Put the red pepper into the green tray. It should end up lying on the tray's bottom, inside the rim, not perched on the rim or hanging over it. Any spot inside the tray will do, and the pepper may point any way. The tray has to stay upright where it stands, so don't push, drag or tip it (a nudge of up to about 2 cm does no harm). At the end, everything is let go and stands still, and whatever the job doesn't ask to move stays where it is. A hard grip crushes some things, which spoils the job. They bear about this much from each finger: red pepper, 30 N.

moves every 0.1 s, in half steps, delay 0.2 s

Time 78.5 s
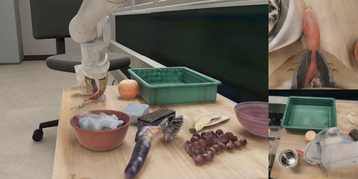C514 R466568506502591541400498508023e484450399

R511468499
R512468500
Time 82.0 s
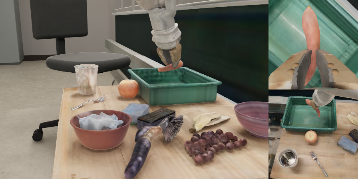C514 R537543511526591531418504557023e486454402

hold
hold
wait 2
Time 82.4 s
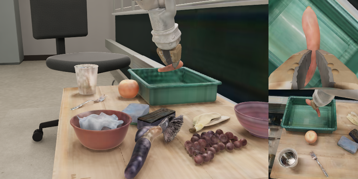C514 R537544511526591531418504557023e486454402

hold
R498510501
R498520501
R498528501
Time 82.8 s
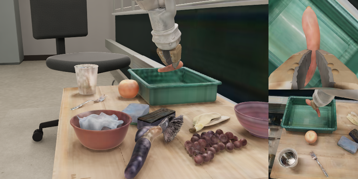C514 R537544511526591531418505557023e486454402

R497528499
R497528499
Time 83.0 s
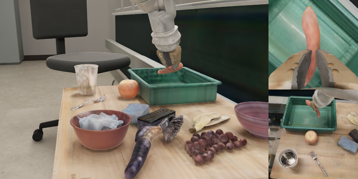C514 R537546512526591531418504557023e486455402

R499528498
R499528498
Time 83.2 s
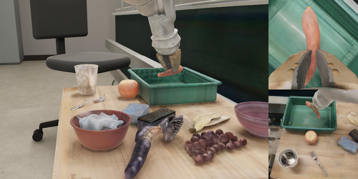C514 R537549512526591531418504557023e487457403

R499528498
R500528500
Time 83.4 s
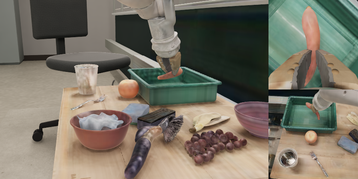C514 R537551511526591531418504557023e487458403

R498528501
R498528501498500501500
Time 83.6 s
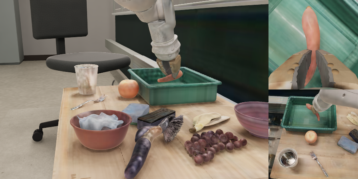C514 R537554511526591531418504557023e487459403

R499528498
R500526500
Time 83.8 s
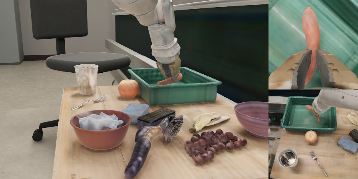C514 R536557512526591531418504557023e488461404

R502526499
R500526500
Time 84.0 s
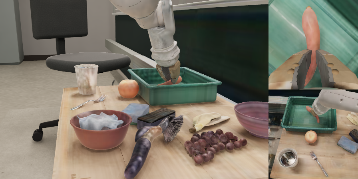C514 R536559511526592530418505557023e488462404

R501528497
R500522500
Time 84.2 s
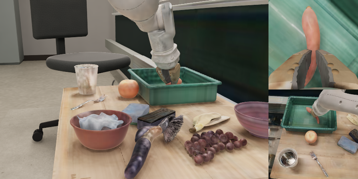C514 R536562512526592530418505557023e489464404

R500516500
R500508500500500500540
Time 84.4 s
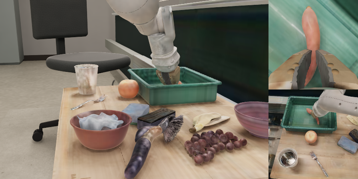C514 R536565511526592530418505557023e489465405

R502504499500500500540
R502500499500500500534
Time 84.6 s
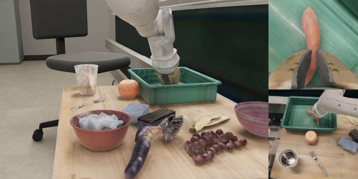C514 R536565512526592530418504557029e489466405

R502498499500500500514
R502488499
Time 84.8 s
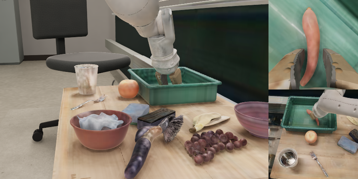C514 R536566511526592530418504557065e489466405

R500478500
R502470499
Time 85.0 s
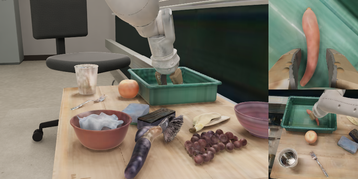C514 R536565511526592530418504557069e489465405

R502466499
R502466499
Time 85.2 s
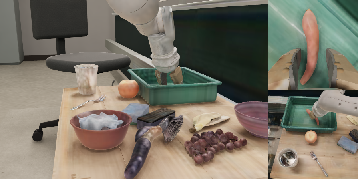C514 R536563512526592530418504557069e489464405

R500468500
R502468499
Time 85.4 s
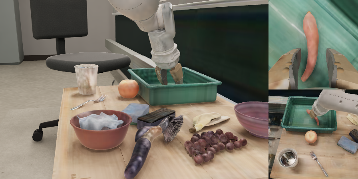C514 R536560512526592530418504557069e488463404

R501468497
R502466499
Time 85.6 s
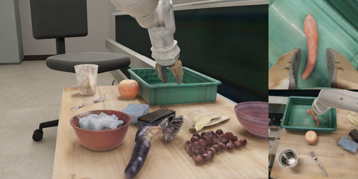C514 R536557512526592530418504557069e488461404

R502468499
R502478499
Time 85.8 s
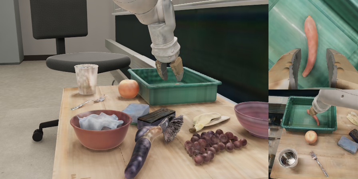C514 R536554512526592530418504557069e487459404

R502490499
R501496497
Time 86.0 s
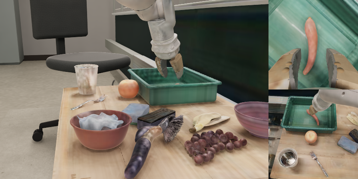C514 R536552512526592530418504557069e487458404

R501496497
R502496499
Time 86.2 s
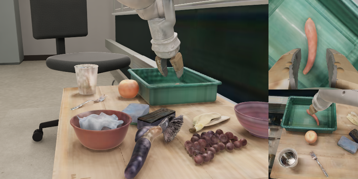C514 R536551512526592530418504557069e487458403

hold
hold
hold
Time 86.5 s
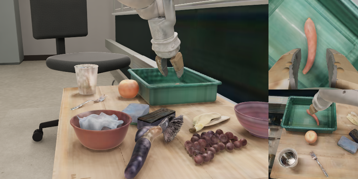C514 R536551511526592530418504557069e487457402

R499470464e489478463
R491406382501500502500e458434384
R484362315e422398328
R486382337500504496500e421412354
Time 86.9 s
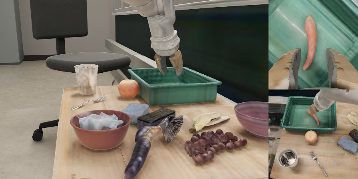C514 R534544502523592531417503555069e483451393

R494446421e457458433
R496490484
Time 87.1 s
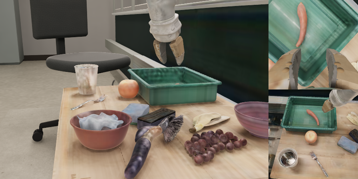C514 R533533488525592531417503556069e478445382

hold
hold
